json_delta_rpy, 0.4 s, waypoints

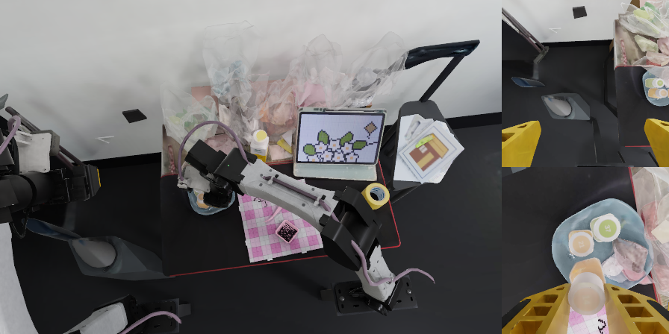R 293 85 98, 10 30 -95, 97 -26 3, 28. L 276 361 313, 47 2 -88, 2 -100 -1, 94. Camera 29 0 882, 39 -2 -92, -9 -100 -1

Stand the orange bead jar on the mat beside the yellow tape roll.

{"right": {"position": {"x": 1.7, "y": -0.1, "z": 26.5}, "rotation": {"roll": 2.9, "pitch": -2.2, "yaw": 0.0}, "grip": 0.18}, "left": {"position": {"x": 0.1, "y": 0.0, "z": 0.1}}}
